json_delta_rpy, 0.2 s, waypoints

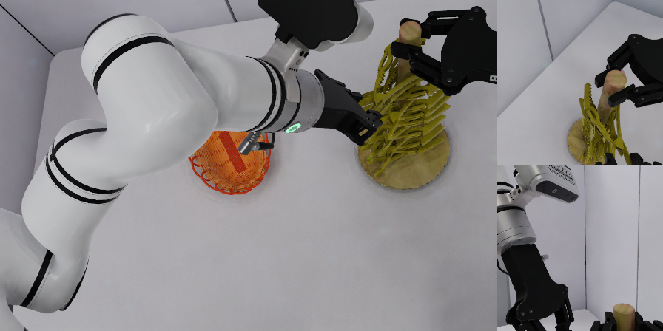R 467 -46 322, 40 91 -9, 92 -40 0, 22. L 411 3 280, 31 -39 -87, -78 -62 0, 23. Camera 144 -12 863, 33 22 -92, 2 -97 -22

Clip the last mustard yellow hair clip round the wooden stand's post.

{"right": {"position": {"x": -0.2, "y": 0.2, "z": 0.0}, "rotation": {"roll": 0.0, "pitch": 0.0, "yaw": -0.1}, "grip": 0.00}, "left": {"position": {"x": 6.9, "y": -11.0, "z": 0.0}, "rotation": {"roll": -0.1, "pitch": -0.2, "yaw": -0.3}, "grip": 0.15}}
